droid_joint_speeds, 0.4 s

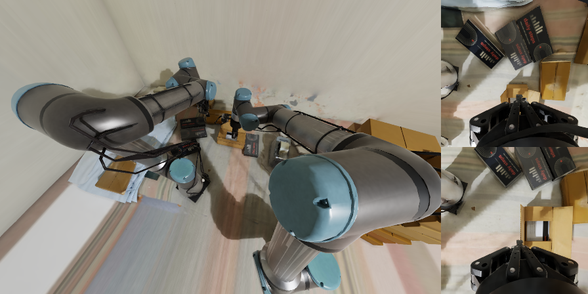R joints 132 -69 92 -117 -88 111, 370 225 151, 3 8 -100, 93 36 5, 0. L joints 99 -104 119 -110 -104 78, 380 435 230, 12 -22 -97, 94 35 4, 1. Camera -124 2 760, 50 33 -80, 55 -84 0

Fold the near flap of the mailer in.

[0.00, 0.00, 0.01, 0.00, 0.00, 0.00, 1.00, 0.06, -0.01, -0.08, 0.11, -0.01, 0.07, 1.00]
